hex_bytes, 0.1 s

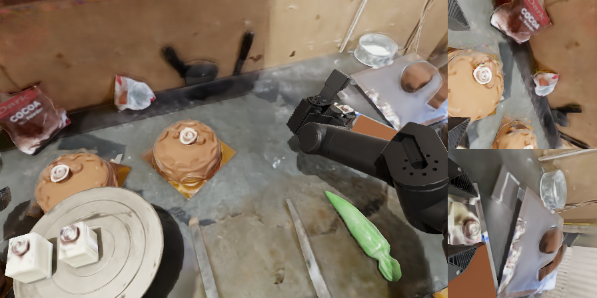R 384 645 604, 69 47 56, 63 0 -78, 66. L -464 491 259, 18 58 79, 98 -1 -21, 108. Camera 709, 0 82 57, 100 0 0

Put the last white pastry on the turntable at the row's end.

7EA8078107EA80580B72C800800800800800800000
